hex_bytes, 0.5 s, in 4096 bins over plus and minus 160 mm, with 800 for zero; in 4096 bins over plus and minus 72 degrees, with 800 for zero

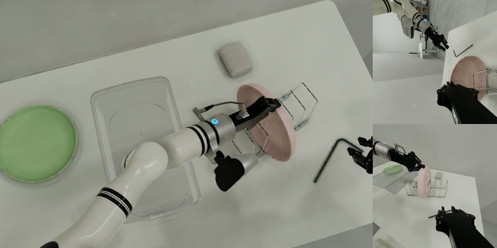R 373 894 281, -46 72 52, 75 0 67, 29. L 180 826 350, 78 38 50, -32 92 -21, 5. Camera 1022, 0 94 35, 100 0 0

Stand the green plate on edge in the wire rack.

8008008008008008008F57FE7FD8007F780B7F8944
